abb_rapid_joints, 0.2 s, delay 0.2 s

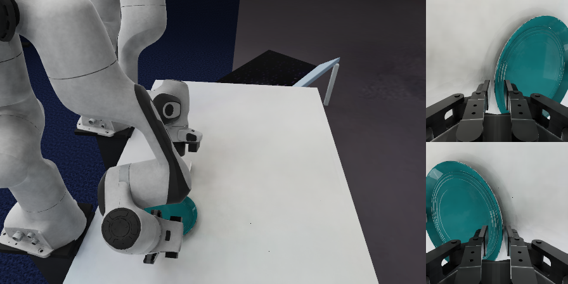R joints 19 9 -33 -162 64 142 -119, 288 -262 33, -1 50 -87, 0 -87 -50, 22. L joints -14 21 -34 -145 -107 169 17, 288 -82 31, -1 -50 -87, 2 -87 50, 18. Camera 482 -734 792, -7 76 -65, 100 10 0
T_ROB_R: MoveAbsJ [19.5,9.1,-33.0,-161.9,64.3,141.6,-119.2], vmax, fine, tool0;
T_ROB_R: g_MoveTo 21.5;
T_ROB_L: MoveAbsJ [-13.6,20.5,-33.7,-144.9,-107.5,169.0,16.6], vmax, fine, tool0;
T_ROB_L: g_MoveTo 18.1;

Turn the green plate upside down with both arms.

T_ROB_R: MoveAbsJ [19.7,9.8,-32.9,-161.3,65.1,141.5,-120.0], vmax, fine, tool0;
T_ROB_R: g_MoveTo 21.6;
T_ROB_L: MoveAbsJ [-15.1,21.3,-32.5,-143.8,-108.4,169.6,17.6], vmax, fine, tool0;
T_ROB_L: g_MoveTo 18.2;
